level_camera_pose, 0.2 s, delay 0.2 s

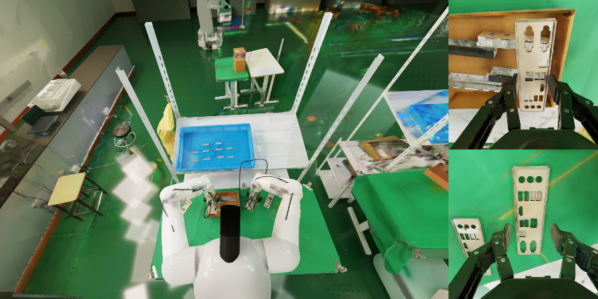R 188 1341 560, 6 99 12, -90 0 44, 59. L -124 1292 523, 0 99 14, -100 0 -5, 46. Camera 1373, -2 78 62, 100 3 0
R547835390506599512410500544059 L469823381500599514400500495046

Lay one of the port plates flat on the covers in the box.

R548839391506599513411499545057 L468828381499599514400500495001
